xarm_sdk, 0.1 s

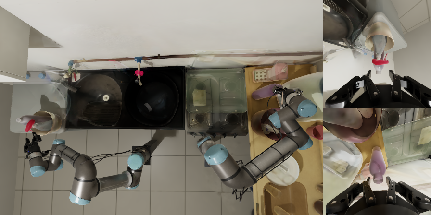R 516 -639 394, 50 -10 -86, 21 98 1, 57. L 175 1071 333, 69 60 -41, -67 74 -4, 63. Camera 299 3 1531, 8 9 -99, 1 -100 -9
right.set_servo_cartesian([515.8, -638.5, 393.9, 179.3, 30.5, 167.3])
right.set_gripper_position(549)
left.set_servo_cartesian([175.1, 1071.0, 333.1, -175.1, 65.5, -133.7])
left.set_gripper_position(614)

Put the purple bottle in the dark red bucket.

right.set_servo_cartesian([522.5, -639.9, 375.4, 179.3, 30.4, 167.3])
right.set_gripper_position(507)
left.set_servo_cartesian([175.2, 1071.1, 333.2, -175.0, 65.4, -133.6])
left.set_gripper_position(617)
